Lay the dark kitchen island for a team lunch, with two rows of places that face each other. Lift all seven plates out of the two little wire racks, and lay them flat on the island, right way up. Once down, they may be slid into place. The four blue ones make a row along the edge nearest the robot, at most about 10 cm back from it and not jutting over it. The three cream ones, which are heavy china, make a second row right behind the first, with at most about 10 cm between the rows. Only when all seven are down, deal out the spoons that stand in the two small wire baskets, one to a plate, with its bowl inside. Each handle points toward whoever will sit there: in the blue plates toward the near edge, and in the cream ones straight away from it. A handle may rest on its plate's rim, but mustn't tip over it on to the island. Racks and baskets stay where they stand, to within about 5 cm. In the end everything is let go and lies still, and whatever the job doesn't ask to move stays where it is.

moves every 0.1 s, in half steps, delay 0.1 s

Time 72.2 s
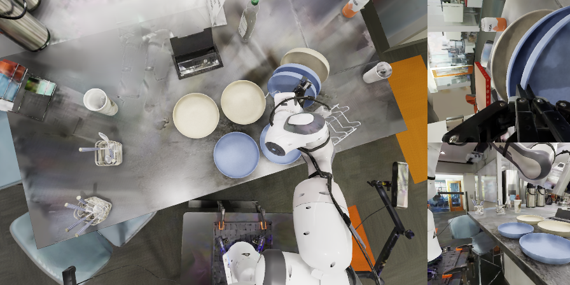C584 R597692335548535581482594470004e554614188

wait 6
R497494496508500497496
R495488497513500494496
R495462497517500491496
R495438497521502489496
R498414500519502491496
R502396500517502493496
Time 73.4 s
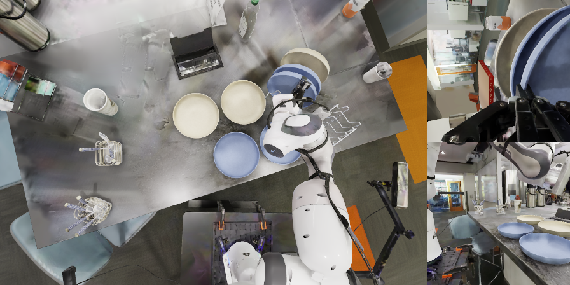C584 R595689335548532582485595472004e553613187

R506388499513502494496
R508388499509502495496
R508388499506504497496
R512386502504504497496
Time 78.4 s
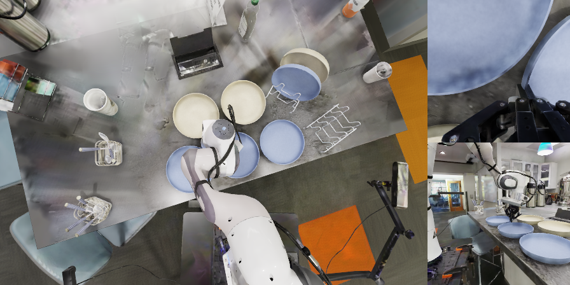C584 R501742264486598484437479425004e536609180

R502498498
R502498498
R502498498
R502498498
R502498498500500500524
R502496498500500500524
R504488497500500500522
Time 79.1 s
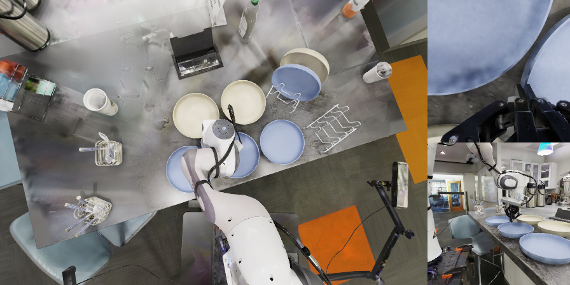C584 R501742264486598484437479425010e536609179

R504482499500500500512
R509454505
R512430510
R534406523514498486500
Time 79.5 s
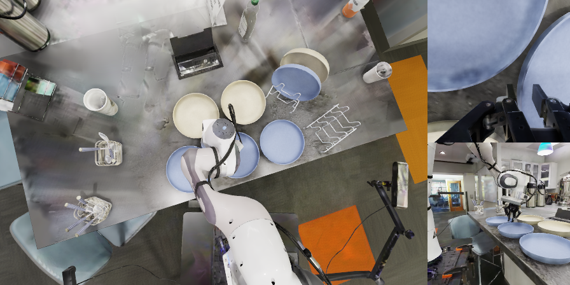C584 R501739264486598484437478425028e536608178

R556394534528496471500
R581392542540494459500
R594394546546492455500
R603404551550492454500
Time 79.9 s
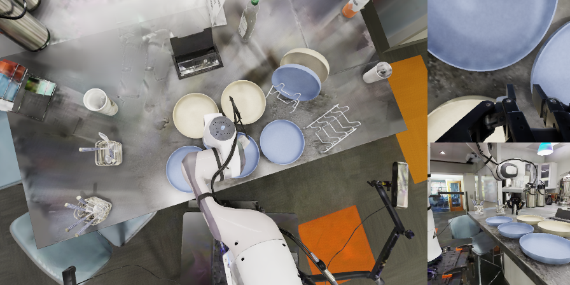C584 R509723271499600496437497422028e539604170

R608414556554490455500
R608424560554490457500
R607430563553488460500
R605436565551486462500
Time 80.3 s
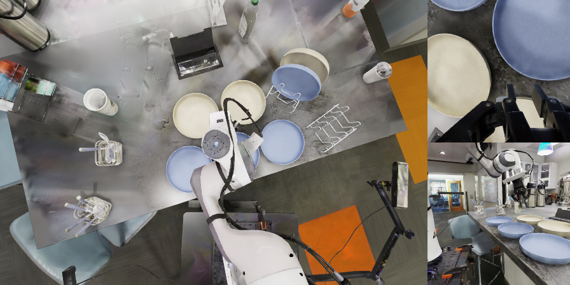C584 R527708281525594522443532424028e542601161

R606440569549484464500
R606446573546484467500
R604450573544482469500
R603454575542482471500
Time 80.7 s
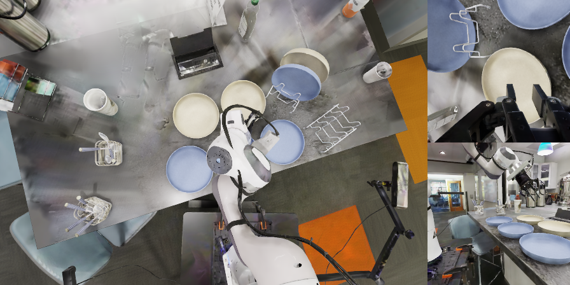C584 R546696293543578545457561434028e545600158

R599460576539480474500
R593466581537480474500
R591470589533478475500
R586480600531478477500
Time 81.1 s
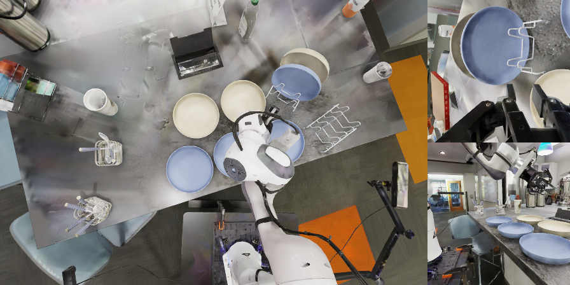C584 R566686303552558563473581448028e548600159

R585490608527478478500
R573506606521478481500
R562518602516478483500
R533530584509480491500
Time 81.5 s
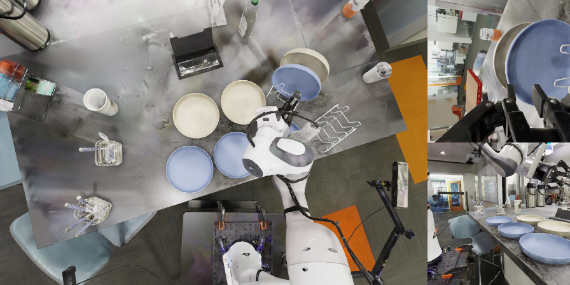C584 R583679315556538574488592462028e549602166

R514538567503482495500
R493540546498484500500
R482540529494486503500
R478538517492488503500
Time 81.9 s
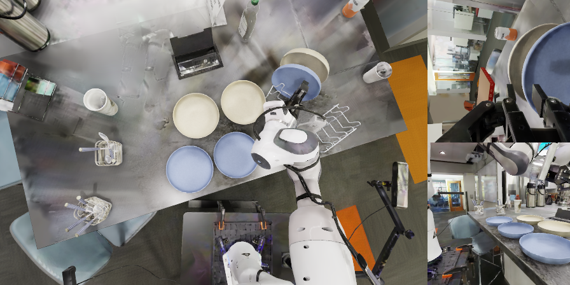C584 R589679323555530578494594468028e550605173

R477536512490488503500
R477536510490488503500
R479536509490488503500
R483532509492490503500
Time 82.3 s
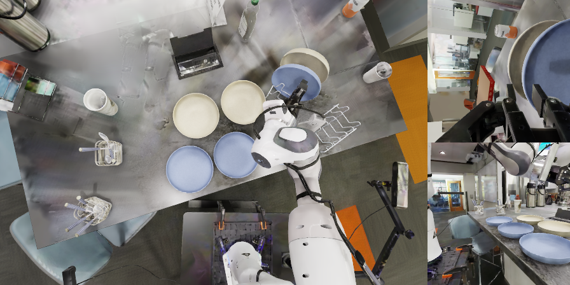C584 R588680324554531579494594467028e550606175

R489524508494494503500
R493514505
R496504503
hold
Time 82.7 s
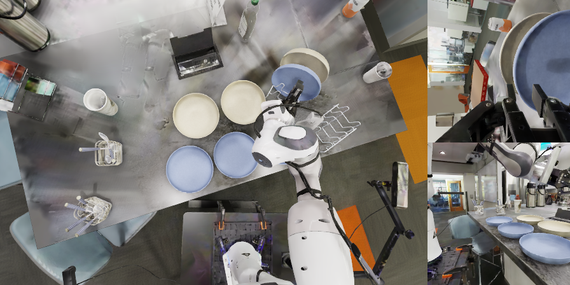C584 R586683325551534579495593464028e550607176

R500496498
R499496496
R499498496
R499498496
R499498496
R499498496
R499498496
R499498496
R499498496
R505504505
R513508516
R526520539
R540530561498498500500
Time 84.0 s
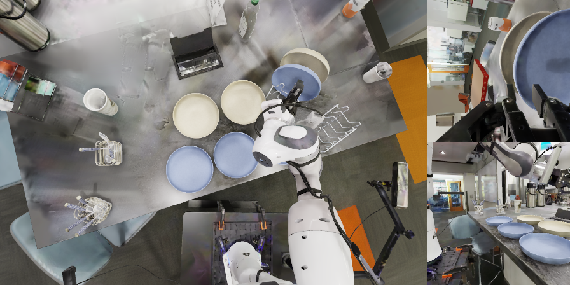C584 R587683326551534579494593464028e550607178

R549542582
R553548593
R546546592
R537542585
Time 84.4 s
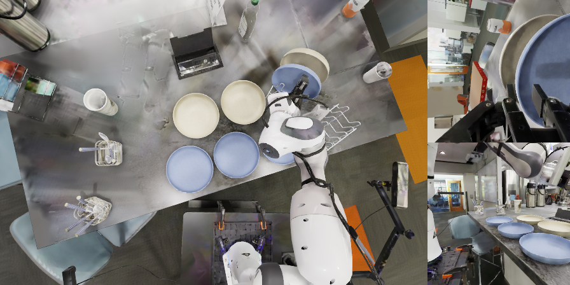C584 R593687333551535579494593463028e552612185

R527534573
R519526560
R513518547
R509514535
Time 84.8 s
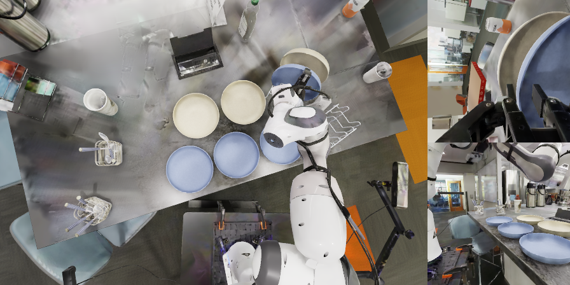C584 R598691341551535579495593463028e553618193

R506510525
R503510520
R502508516
R502510516
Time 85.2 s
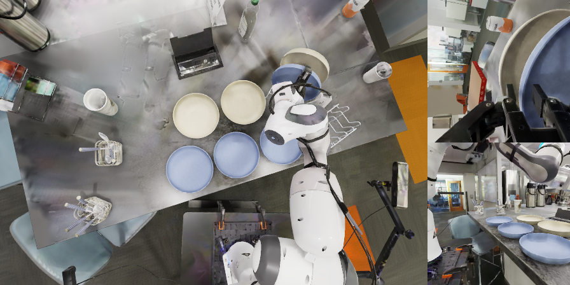C584 R598691343550534579495593463028e554619195

R502508512
R502508510
R499504506500500502472
R498502502500500502472
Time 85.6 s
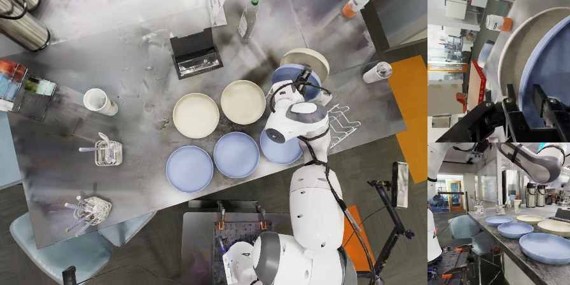C584 R599692344550534580495593463026e554621196

R498500500500500502475
R500498498500500500486
R499502496500500500495
R499502496500500500495
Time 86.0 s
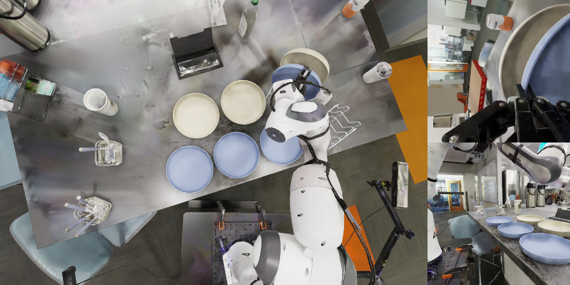C584 R599692345549534580494593464005e554621196

R499502496500500500495
R499502496
R499502496
R499502496
R499502496
R499502496
R499502496
R499502496
R499502496
R499502496
R499502496
R499502496
R499502496
R499502496
R499502496
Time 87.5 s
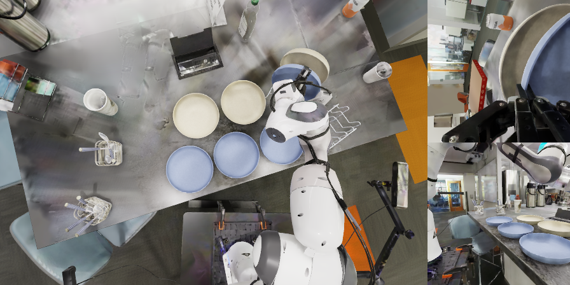C584 R599692345549534580494593464005e554621196

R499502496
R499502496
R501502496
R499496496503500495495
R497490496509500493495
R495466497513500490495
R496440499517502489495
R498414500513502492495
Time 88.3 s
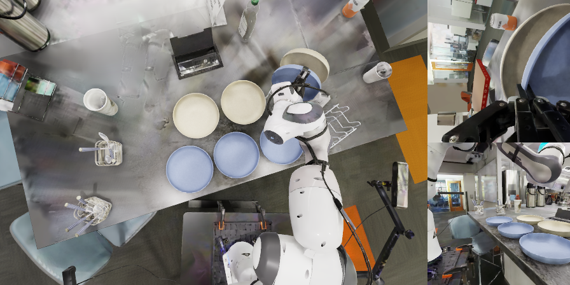C584 R598692345549531581497594466005e554620196

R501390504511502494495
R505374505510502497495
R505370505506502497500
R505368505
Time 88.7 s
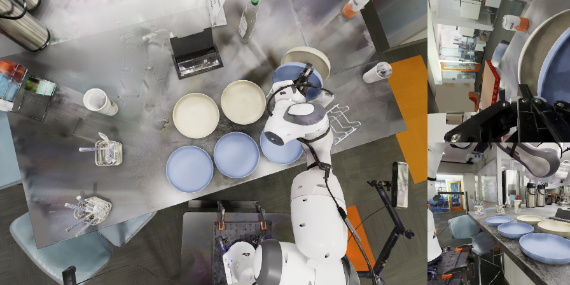C584 R598681345550526582499596471000e554617192

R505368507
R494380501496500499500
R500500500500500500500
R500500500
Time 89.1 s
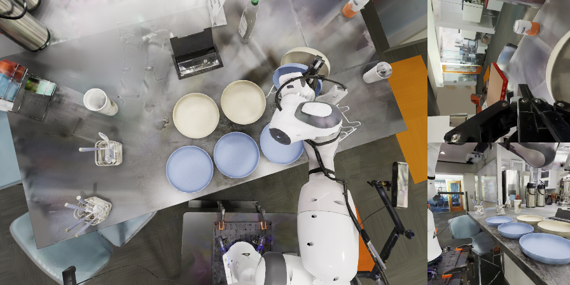C584 R597666343551526582499596471000e554614187

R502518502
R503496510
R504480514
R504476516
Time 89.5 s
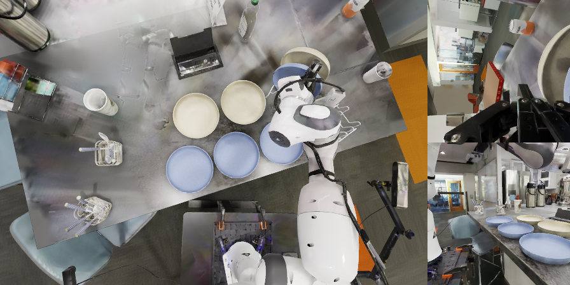C584 R597670342551528581498595469000e554613187

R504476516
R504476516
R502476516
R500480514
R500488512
